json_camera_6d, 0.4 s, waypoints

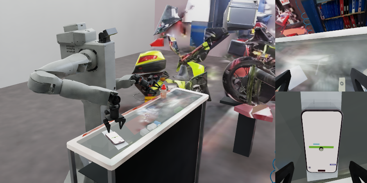R -147 242 1559, -2 94 34, 84 -17 51, 84. L 168 -14 2080, 88 45 -17, -43 57 -70, 89. Camera 837, 0 -94 -34
{"right": {"position": [-0.147, 0.242, 1.559], "rotation": [-0.535, -0.298, 0.791, 0.845, -0.165, 0.509], "gripper": 0.084}, "left": {"position": [0.168, -0.014, 2.080], "rotation": [0.217, -0.688, -0.693, -0.430, 0.570, -0.701], "gripper": 0.089}}

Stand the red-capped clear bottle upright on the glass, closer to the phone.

{"right": {"position": [-0.145, 0.214, 1.545], "rotation": [-0.534, -0.290, 0.794, 0.845, -0.170, 0.507], "gripper": 0.090}, "left": {"position": [0.170, -0.016, 2.079], "rotation": [0.217, -0.688, -0.693, -0.430, 0.570, -0.701], "gripper": 0.089}}
